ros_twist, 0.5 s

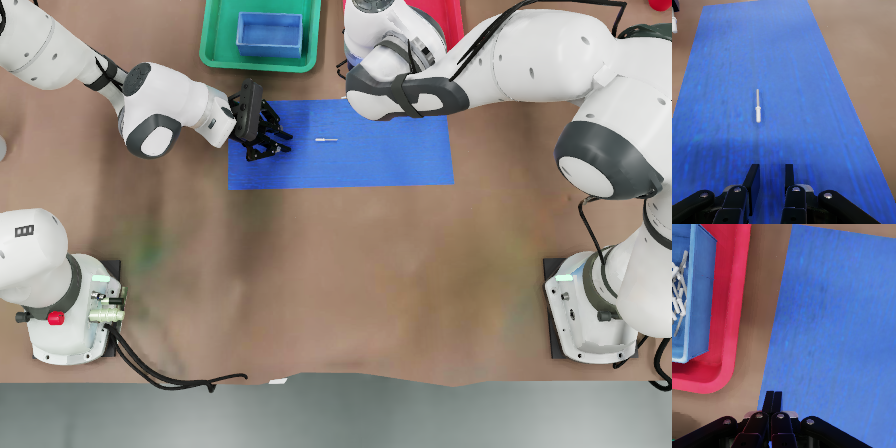R 402 -68 91, 3 0 -100, -97 -24 -3, 2. L 314 103 17, -7 -69 -72, -99 11 0, 24. Camera -158 -23 1257, 23 1 -97, 0 -100 -1

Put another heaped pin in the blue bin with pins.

right_twist: {linear: {x: 0.102, y: -0.055, z: 0.014}, angular: {x: 0.00, y: 0.00, z: -0.10}}
right_gripper: {position: 0.000}
left_twist: {linear: {x: 0.000, y: 0.000, z: 0.000}, angular: {x: 0.00, y: 0.00, z: 0.00}}
left_gripper: {position: 0.024}
